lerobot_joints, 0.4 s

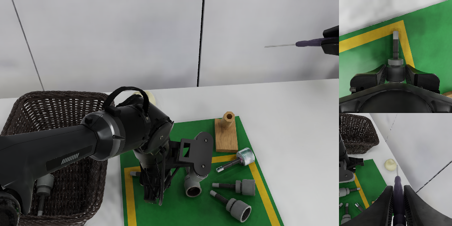R joints -25 79 -67 64 71 -117, 351 -270 337, 60 66 -45, 79 -46 39, 10. L joints -45 134 -103 11 44 56, 391 -48 27, 26 -12 -96, 92 -27 28, 33. Camera 5 -9 583, 70 -10 -71, -14 -99 0
{"right_j1.pos": -25.0, "right_j2.pos": 79.0, "right_j3.pos": -66.9, "right_j4.pos": 64.1, "right_j5.pos": 71.1, "right_j6.pos": -116.8, "right_grip.pos": 10, "left_j1.pos": -44.9, "left_j2.pos": 133.7, "left_j3.pos": -102.6, "left_j4.pos": 11.2, "left_j5.pos": 44.1, "left_j6.pos": 56.4, "left_grip.pos": 33}

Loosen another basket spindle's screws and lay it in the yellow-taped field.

{"right_j1.pos": -25.0, "right_j2.pos": 79.0, "right_j3.pos": -66.9, "right_j4.pos": 64.1, "right_j5.pos": 71.1, "right_j6.pos": -116.8, "right_grip.pos": 0, "left_j1.pos": -44.7, "left_j2.pos": 133.2, "left_j3.pos": -101.8, "left_j4.pos": 11.3, "left_j5.pos": 43.9, "left_j6.pos": 55.9, "left_grip.pos": 47}
